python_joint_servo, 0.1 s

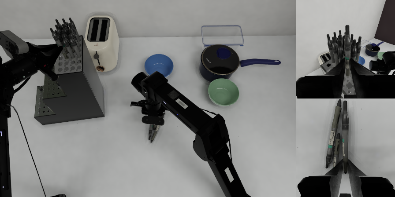R joints 39 136 126 -78 1 -131, 364 -9 20, -3 1 -100, 16 99 0, 10. L joints 13 83 94 -31 50 16, 411 255 393, 75 -62 -24, -63 -78 1, 10. Camera 0 0 902, 44 1 -90, 0 -100 -1
right.servo_j([0.675, 2.380, 2.192, -1.368, 0.012, -2.294])
right.gripper.move(0.010)
left.servo_j([0.220, 1.442, 1.647, -0.542, 0.873, 0.271])
left.gripper.move(0.010)

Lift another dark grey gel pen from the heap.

right.servo_j([0.689, 2.315, 2.234, -1.422, 0.018, -2.280])
right.gripper.move(0.000)
left.servo_j([0.219, 1.426, 1.591, -0.496, 0.873, 0.274])
left.gripper.move(0.000)
